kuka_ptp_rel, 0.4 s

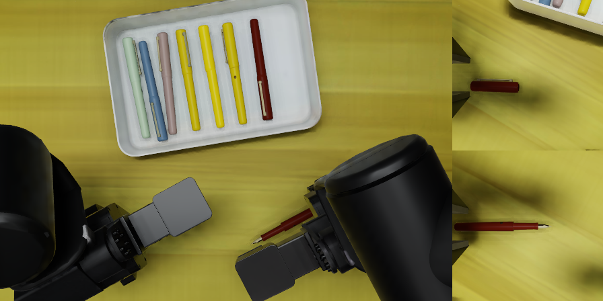R joints -98 -23 137 -130 -55 54 3, 236 -118 44, 0 0 -100, 88 47 0, 31. L joints -79 44 -119 -124 111 53 48, 202 142 44, -1 -1 -100, -88 -48 1, 32. Camera 300 2 698, 2 2 -100, 0 -100 -2

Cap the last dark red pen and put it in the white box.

R: PTP_REL {A1 0.91, A2 0.27, A3 0.09, A4 0.79, A5 0.49, A6 -0.13, A7 -0.11}
R: GRIP(32.2)
L: PTP_REL {A1 -0.10, A2 -0.29, A3 -0.16, A4 -0.01, A5 -0.09, A6 0.46, A7 0.11}
L: GRIP(32.4)
